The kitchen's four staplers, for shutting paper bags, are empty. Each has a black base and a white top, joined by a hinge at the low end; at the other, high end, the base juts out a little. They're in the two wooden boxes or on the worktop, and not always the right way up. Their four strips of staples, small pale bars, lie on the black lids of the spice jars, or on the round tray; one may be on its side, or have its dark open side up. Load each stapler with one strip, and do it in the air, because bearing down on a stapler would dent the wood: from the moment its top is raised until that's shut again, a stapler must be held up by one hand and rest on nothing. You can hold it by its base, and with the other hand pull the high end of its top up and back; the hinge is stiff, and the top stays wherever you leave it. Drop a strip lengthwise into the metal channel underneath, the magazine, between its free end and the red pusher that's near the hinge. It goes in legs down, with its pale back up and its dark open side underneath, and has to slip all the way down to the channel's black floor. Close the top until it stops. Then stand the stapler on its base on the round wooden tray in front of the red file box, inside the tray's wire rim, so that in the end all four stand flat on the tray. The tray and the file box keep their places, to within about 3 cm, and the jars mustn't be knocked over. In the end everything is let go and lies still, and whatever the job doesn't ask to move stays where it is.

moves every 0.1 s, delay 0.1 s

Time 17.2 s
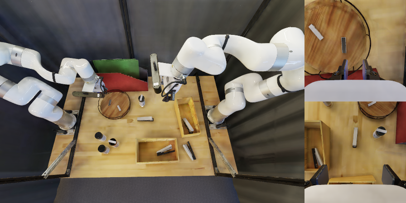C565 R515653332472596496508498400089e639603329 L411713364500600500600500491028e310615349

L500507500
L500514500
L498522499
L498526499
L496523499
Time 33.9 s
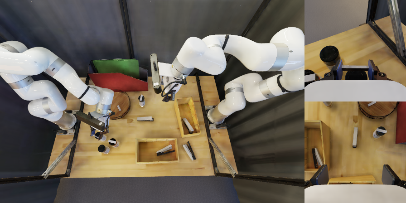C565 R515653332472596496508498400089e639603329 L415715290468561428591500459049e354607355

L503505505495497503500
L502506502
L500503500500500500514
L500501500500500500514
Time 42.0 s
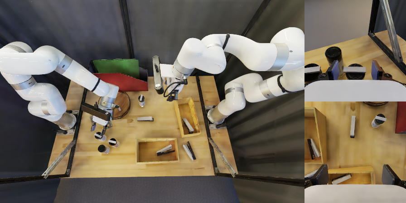C565 R525658336486599498506499400089e640604329 L416707295466549420592500461062e360607353

R530516513501502488500 L540480517511519484500
R523512510501501491500 L552485522511520481495
R515509506501501494500 L555492525511519480495
R507505503 L554493524511519480495
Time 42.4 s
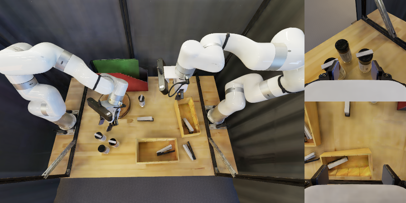C565 R535663340500600500504500400089e640604328 L434703303460572443573488433058e366608353

R501501501 L554493524511520480495
L554493524511520481495
L554493523510519482495
L553493522510520481495
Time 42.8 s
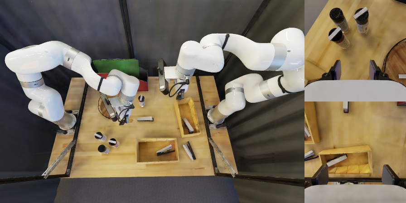C565 R535664340500600500504500400089e640604328 L456700314469591471543486411052e375612355

L552494523511520481495
L551497522511520481495
L551501522511520481495
L537525516508515487495
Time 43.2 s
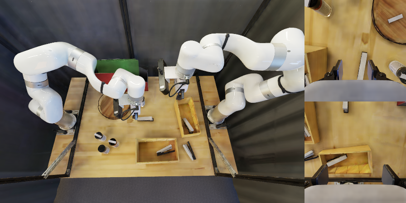C565 R535664340500600500504500400089e640604328 L479699325493600495508496400046e382616356

L524548510505510492495
L507558505502505498495
L497556500499500501495
L497542499499500501495
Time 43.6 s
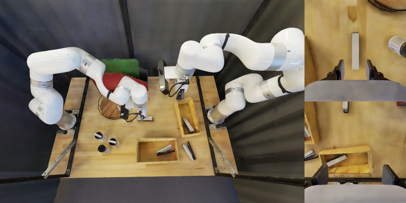C565 R535664340500600500504500400089e640604328 L486719327502600500499500400040e388622359

L496530500
L499514499
L498505499
hold
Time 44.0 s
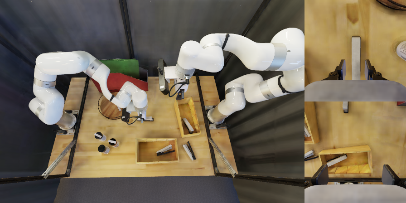C565 R535664340500600500504500400089e640604328 L485727327500600500499500400037e391627361

hold
L511502499
L522503499
L530508501
L533511503
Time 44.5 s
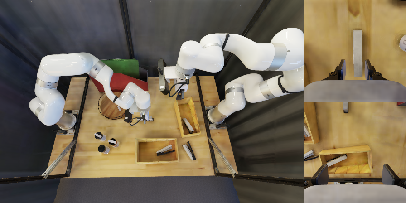C565 R535664340500600500504500400089e640604328 L493728326500600500498500400037e395630360

L519517502
L506520502
L499518501
L499514500
